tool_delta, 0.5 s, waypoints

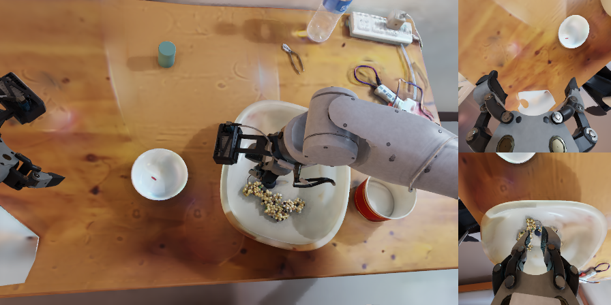R 194 764 266, -25 97 5, 17 -1 99, 22. L -196 687 241, 37 82 44, 76 0 -65, 121. Camera 874, 17 92 35, 98 -18 0

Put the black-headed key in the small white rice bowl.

R403517538506495482501 L500500500500500500500
